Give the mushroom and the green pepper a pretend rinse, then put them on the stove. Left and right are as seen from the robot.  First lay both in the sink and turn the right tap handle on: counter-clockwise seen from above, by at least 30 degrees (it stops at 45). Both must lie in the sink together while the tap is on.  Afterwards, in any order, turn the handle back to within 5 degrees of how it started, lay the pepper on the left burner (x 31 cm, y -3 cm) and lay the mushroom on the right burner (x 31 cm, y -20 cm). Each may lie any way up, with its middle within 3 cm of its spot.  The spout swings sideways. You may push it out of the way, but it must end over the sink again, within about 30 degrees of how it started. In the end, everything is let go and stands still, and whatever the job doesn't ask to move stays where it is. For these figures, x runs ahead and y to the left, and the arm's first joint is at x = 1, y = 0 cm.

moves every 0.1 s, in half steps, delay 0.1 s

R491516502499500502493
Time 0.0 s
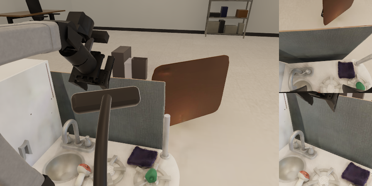C526 R465569402519571568596501472074

R482530506498498501493
R458570512495496505481
R437612512487494509485
R425646511482496512472
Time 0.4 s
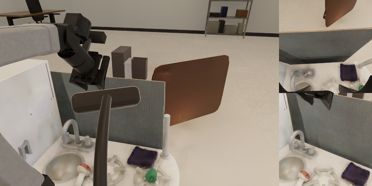C526 R461571405516570570597502475049

R426654514482500512490
R430656523485502510471
R432656523485502509491
R441642526490504508484
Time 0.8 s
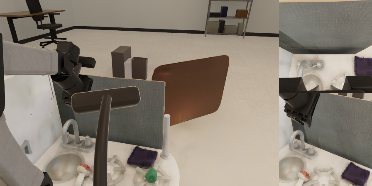C526 R448592406509577564598505481013

R450630526494504507500
R461612523497506503500
R466602520499508502505
R463580515500508500496
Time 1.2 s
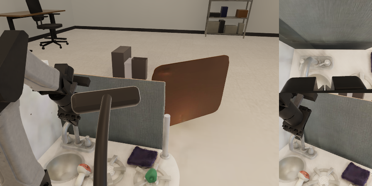C526 R440609409506579561598507482003

R459564508500508500500
R454546502497510503500
R451538497494512507500
R453536496491514512500
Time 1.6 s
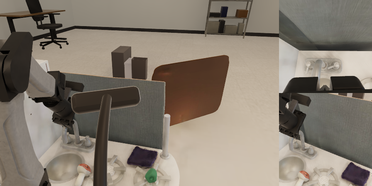C526 R432616413505578563598509481000

R452530502490516514500
R449524513491518518500
R450522518491518518500
R456524517491518518500
